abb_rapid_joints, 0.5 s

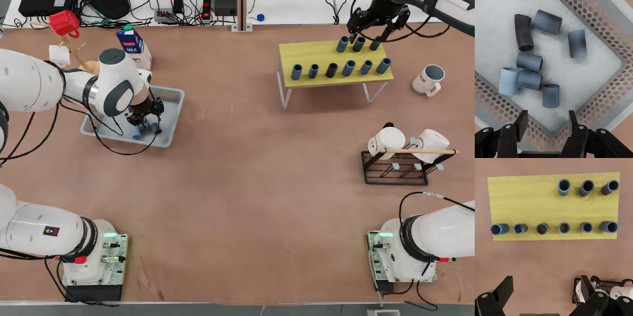R joints 13 -1 5 -104 2 103 13, 527 -349 394, -1 2 -100, 8 -100 -2, 89. L joints -10 7 -12 -144 3 150 -55, 430 359 93, -1 -1 -100, 52 -85 0, 57. Camera -91 18 1046, 36 1 -93, 0 -100 -1
T_ROB_R: MoveAbsJ [12.9,-0.7,4.9,-103.8,2.2,102.9,13.4], vmax, fine, tool0;
T_ROB_R: g_MoveTo 88.6;
T_ROB_L: MoveAbsJ [-9.7,7.5,-12.0,-143.9,2.6,150.1,-54.7], vmax, fine, tool0;
T_ROB_L: g_MoveTo 57.4;

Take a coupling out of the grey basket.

T_ROB_R: MoveAbsJ [13.1,-0.7,5.1,-104.0,2.2,103.2,13.7], vmax, fine, tool0;
T_ROB_L: MoveAbsJ [-10.4,10.6,-11.4,-144.0,5.9,153.5,-57.7], vmax, fine, tool0;
T_ROB_L: g_MoveTo 57.1;
